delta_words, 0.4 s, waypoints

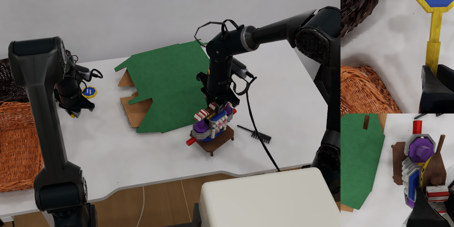R 132 808 699, 1 100 -1, 66 -2 -75, 26. L -299 895 748, -8 99 14, 94 13 -33, 15. Camera 989, 0 77 64, 100 0 0

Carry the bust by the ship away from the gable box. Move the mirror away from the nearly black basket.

R right 35 up 24 away 9 tipaway 2 ccw 4 tipleft 2 close 26 L right 17 up 28 near 39 tipaway 1 ccw 14 tipright 1 close 15
